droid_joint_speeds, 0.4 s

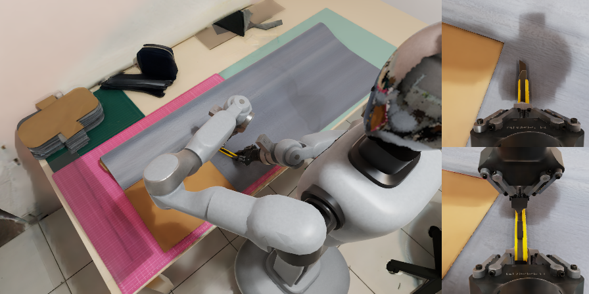R joints -54 61 -35 118 63 -34 63, 398 7 17, 67 22 -71, 31 -95 0, 20. L joints -4 -64 64 -96 -150 -5 -81, 465 32 35, 23 8 -97, 31 -95 0, 0. Camera -2 428 1053, 39 -34 -86, -65 -76 0

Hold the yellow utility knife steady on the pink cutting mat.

[0.00, 0.00, 0.00, 0.00, 0.00, 0.00, 0.00, 1.00, -0.03, -0.02, 0.09, 0.01, -0.03, -0.03, 0.06, 1.00]
